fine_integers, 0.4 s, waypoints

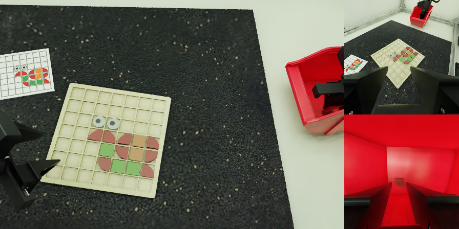R 350 -429 26, 0 0 -100, 7 -100 0, 34. L 227 138 124, 40 -59 -70, -83 -56 0, 53. Camera 9 3 691, 44 -11 -89, -5 -99 10
35040,-42945,2621,31379,1128,47,3416,22740,13811,12380,23040,-12177,9554,5317

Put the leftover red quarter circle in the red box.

34881,-42865,8474,31391,1127,3,3411,22744,13801,12360,23044,-12173,9554,5202
